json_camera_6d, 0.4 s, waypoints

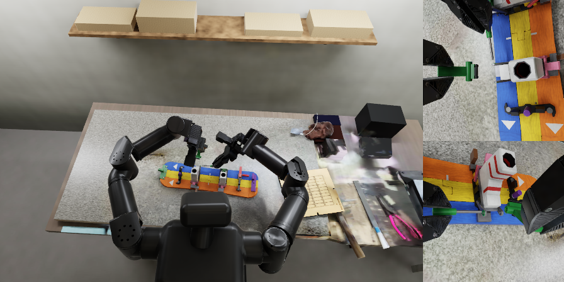R 20 132 1414, -59 54 60, 12 -67 73, 10. L -65 46 1360, 4 27 96, -97 -22 10, 15. Camera 1344, 0 -53 -85
{"right": {"position": [0.020, 0.132, 1.414], "rotation": [-0.795, -0.505, -0.335, 0.120, -0.673, 0.730], "gripper": 0.010}, "left": {"position": [-0.065, 0.046, 1.360], "rotation": [-0.237, 0.938, -0.253, -0.971, -0.217, 0.104], "gripper": 0.015}}

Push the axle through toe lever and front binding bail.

{"right": {"position": [0.020, 0.132, 1.415], "rotation": [-0.795, -0.504, -0.337, 0.118, -0.674, 0.729], "gripper": 0.000}, "left": {"position": [-0.077, 0.046, 1.372], "rotation": [-0.126, 0.933, -0.336, -0.992, -0.108, 0.073], "gripper": 0.000}}
